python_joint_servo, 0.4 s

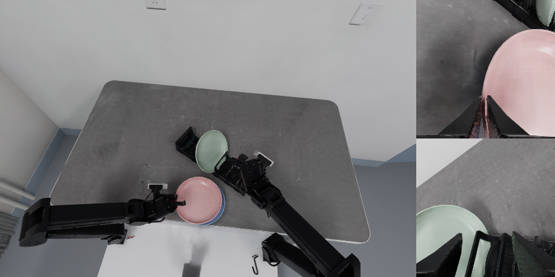R joints 37 58 41 -16 27 52, 308 -173 198, 85 8 -52, -22 -84 -50, 46. L joints -68 58 25 -21 -28 -65, 164 99 71, 60 -31 -74, -3 -93 37, 3. Camera -93 -43 978, 52 3 -85, 10 -99 2
right.servo_j([0.647, 1.011, 0.722, -0.279, 0.475, 0.910])
right.gripper.move(0.046)
left.servo_j([-1.180, 1.010, 0.440, -0.368, -0.492, -1.132])
left.gripper.move(0.003)

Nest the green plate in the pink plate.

right.gripper.move(0.047)
left.servo_j([-1.210, 1.076, 0.441, -0.295, -0.521, -1.168])
left.gripper.move(0.000)
